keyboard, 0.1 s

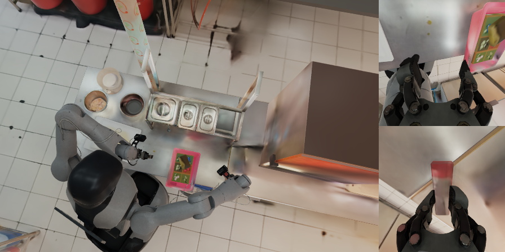R 282 1591 21, -9 99 11, 77 0 64, 26. L -270 1441 169, 31 95 4, 93 -30 -20, 73. Camera 1607, 0 97 24, 100 0 0

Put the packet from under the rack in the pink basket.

R> a1 r9 s1 x26
